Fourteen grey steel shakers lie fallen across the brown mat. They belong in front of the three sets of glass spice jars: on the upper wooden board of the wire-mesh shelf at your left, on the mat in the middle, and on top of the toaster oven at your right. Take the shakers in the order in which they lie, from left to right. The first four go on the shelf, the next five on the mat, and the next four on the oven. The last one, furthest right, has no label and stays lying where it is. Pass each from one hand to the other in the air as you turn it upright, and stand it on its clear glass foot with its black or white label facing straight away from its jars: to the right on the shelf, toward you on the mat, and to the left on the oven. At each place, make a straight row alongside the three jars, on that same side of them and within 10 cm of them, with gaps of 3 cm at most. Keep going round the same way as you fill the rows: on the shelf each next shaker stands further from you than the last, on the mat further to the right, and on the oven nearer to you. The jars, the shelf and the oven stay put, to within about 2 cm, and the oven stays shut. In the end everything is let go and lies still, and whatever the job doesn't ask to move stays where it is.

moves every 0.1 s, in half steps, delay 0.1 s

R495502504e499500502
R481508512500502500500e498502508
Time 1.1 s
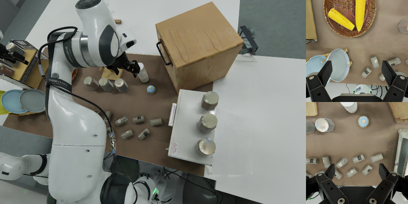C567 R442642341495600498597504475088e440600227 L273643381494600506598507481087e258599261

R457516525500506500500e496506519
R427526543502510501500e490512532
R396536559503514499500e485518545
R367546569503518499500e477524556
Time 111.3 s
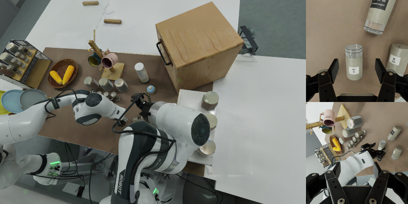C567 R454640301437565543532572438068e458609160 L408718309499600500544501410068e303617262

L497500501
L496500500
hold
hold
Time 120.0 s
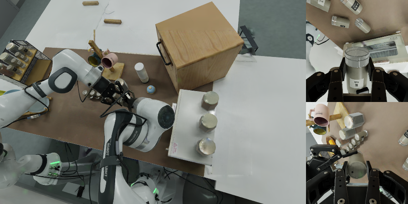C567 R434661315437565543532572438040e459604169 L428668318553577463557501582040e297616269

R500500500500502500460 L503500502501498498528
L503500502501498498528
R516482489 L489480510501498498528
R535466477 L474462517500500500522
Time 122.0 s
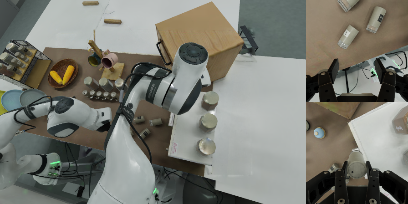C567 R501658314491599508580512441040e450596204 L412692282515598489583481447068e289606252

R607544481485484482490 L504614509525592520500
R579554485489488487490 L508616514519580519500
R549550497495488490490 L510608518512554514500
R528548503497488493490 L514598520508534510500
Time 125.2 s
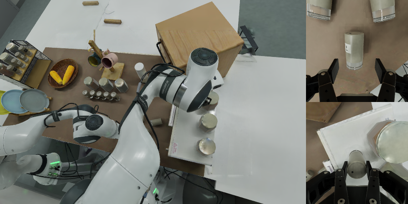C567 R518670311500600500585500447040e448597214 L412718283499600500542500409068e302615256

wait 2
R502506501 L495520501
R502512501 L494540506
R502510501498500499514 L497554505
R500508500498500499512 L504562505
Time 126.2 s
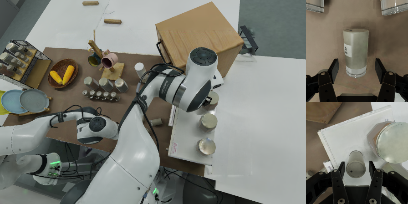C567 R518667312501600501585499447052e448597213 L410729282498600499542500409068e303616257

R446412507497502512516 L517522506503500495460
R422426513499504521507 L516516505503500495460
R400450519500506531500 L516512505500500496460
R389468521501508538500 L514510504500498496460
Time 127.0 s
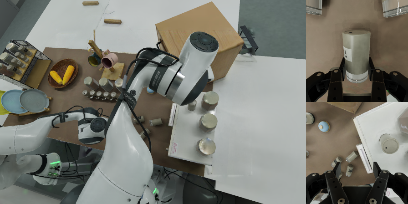C567 R496654315478597505579521442067e448597212 L411729283499600500541501409040e303616257

R381476503500508547500 L509318508497518477490
R377474498502508548500 L507300511494530464490
R377476491502508548500 L511306532493540454490
R376474485502508550500 L513320555497546447490
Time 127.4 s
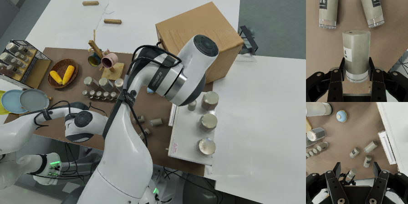C567 R481651317459591507570536438067e449597210 L415705285512599500532496405040e295610255

R373478482502506550500 L526348584502546443490
R372480479502506550500 L540372604506546440490
R373492482500506549500 L552394618510546438490
R375500487500506547500 L563408627512544437490
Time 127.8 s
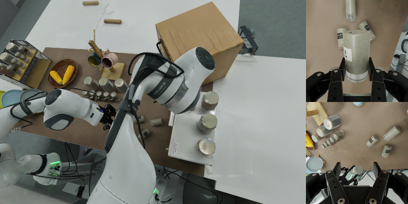C567 R462649314438578510556552436067e451596203 L419679301541591494504492400040e285605256

R382518498502506539500 L562424610512536446490
R386530506502506532500 L563436592511530455490
R395544511501506522500 L556458555507520469490
R401550513501504514500 L547474526502512480490
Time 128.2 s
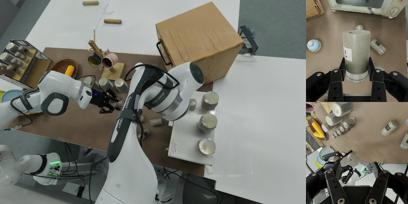C567 R449653314428569510548559435067e452596198 L423671315558581492488499401040e284605259

R417548513501504510500 L539484509498506487490
R429540513502504508500 L533486504496502491490
R453522511503504507500 L527486505496500491490
R473506509503504507500 L524486507497500493490
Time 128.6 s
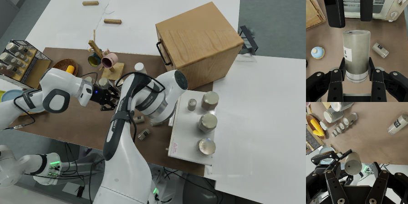C567 R437661315427567510546560435067e452596196 L425669317561579491484501401040e285606261

R488494509503504507500 L519490507497500493490
R495488509503506507500 L513496506
R497488510503506507500 L508500502
R495490509503504507500
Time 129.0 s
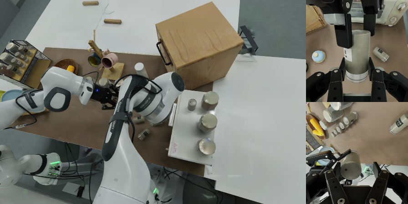C567 R435662315426567510546561435067e452597195 L428668318563577490484500401040e286607262

R496494507501504505500
R500498504
R502502504 L497498498
R503502502 L497498498
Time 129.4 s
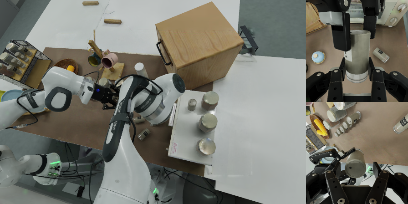C567 R434661316425565512543562435067e452597195 L429668318564576489484500401040e286607263

R503502502 L497498498
L497498498
L497498498
L497498498
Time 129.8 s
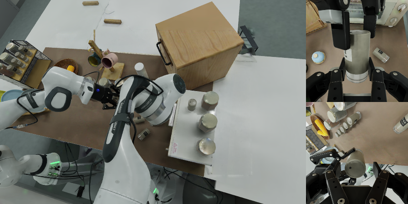C567 R434661316425564513542562434067e452597195 L429668318564576489484500401040e286607263

L497498498
L497498498
L497498498
L497498498
L497500498
L496500500
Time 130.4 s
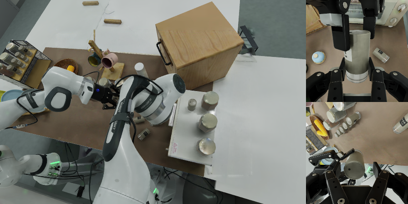C567 R434661316425565512542562434067e451596195 L429668318564576489484500401040e286607263

L496502500
L496502500
L496504500
L496504500
L496504500
L496502500
hold
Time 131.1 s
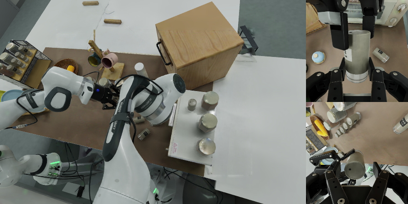C567 R435661316425565513542562434067e451596195 L428668318564576489484500401040e286607263

hold
hold
hold
hold
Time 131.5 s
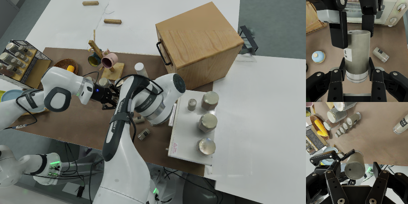C567 R435661316425565513543562435067e451596195 L428668318564576490484500401040e286607262

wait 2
R498500499500498500460
R498500499500498500460
R498500499500500500460
R499500497500500500460
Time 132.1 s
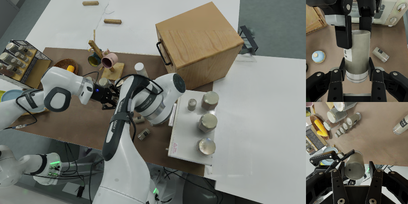C567 R435661316425565513543563435046e451596195 L428668317563577489484500401040e286607262

R500504496498500499460
R500504496498500499460
R500504496498500499460 L501498503500500500528
R500502496 L501498503500500500528
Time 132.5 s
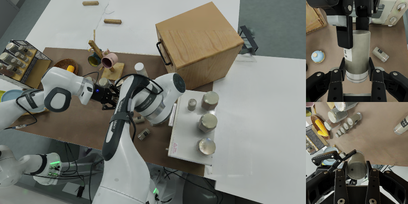C567 R434661316425564513543563435040e451596195 L428668317563577489484500401040e286607262

R521486492 L485478505500500500528
R542468488 L470460507500500500523
R590456479506492487490 L463478487500498504509
R630450474513484475490 L459506463498498511500
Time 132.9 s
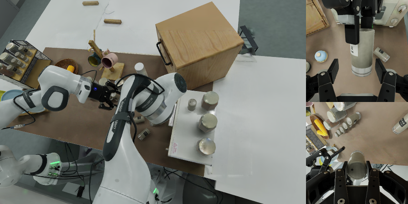C567 R438659315425565512544562435040e452596195 L426663320565576491485501401068e284606261

R658462467522470455490 L473552444496494521500
R668476466528458442490 L486584435496488530500
R668490466529448433490 L501604437496484537500
R666498470526440429490 L510612445498482538500
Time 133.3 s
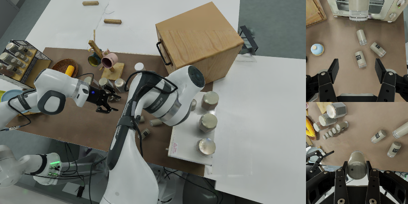C567 R459656309439579510565556449040e452597194 L423668314558581492489499401068e283604259

R666502470522436429490 L517616461499480539500
R669504469517432429490 L521620473499478539500
R670506470512430430490 L524622484499478539500
R672508475509428431490 L529620492499478539500
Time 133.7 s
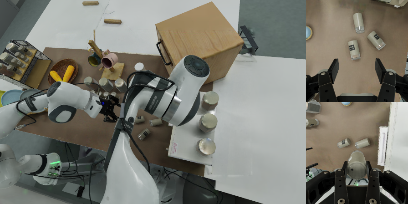C567 R484658303469595503593531479040e452597194 L422683307543590497500497400068e288607259

R666518481506440443490 L532618501502478539500
R658530483504454458490 L534618506504478540500
R616548491506470475490 L534618509504478535500
R577562497506482487490 L536620510505480534500
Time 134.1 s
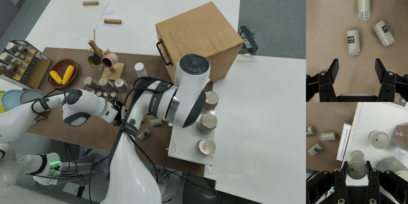C567 R507661298496600498600504506040e453597194 L424699306526596502512498401068e297613261

R538560507505490491490 L535614512504486524500
R518552513506492494490 L533606511504492516500
R510532515506494494490 L527576509504496509500
R510516515507494497490 L519548507505498508500
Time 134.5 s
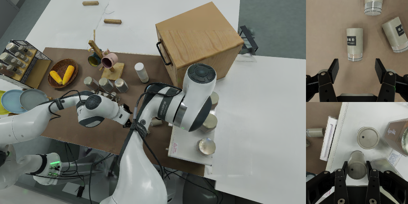C567 R513669296499600498599501510040e453597195 L426713306516599503519500402068e306621263

R511506513507496497490 L517524506504500505500
R511500513507496497490 L515512502
R511500513507496497490 L513512501
R511500513507496497490 L510516499504500505500
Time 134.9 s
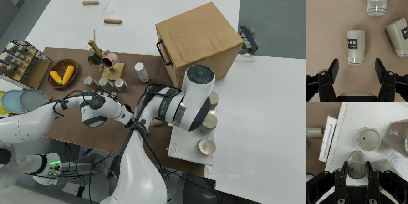C567 R514671297499600498599501511040e453597196 L428716308515599504519501402068e308623264

R507502511507496497490 L508518498
R502500508 L505514499
R499500506 L504508500
R496500502
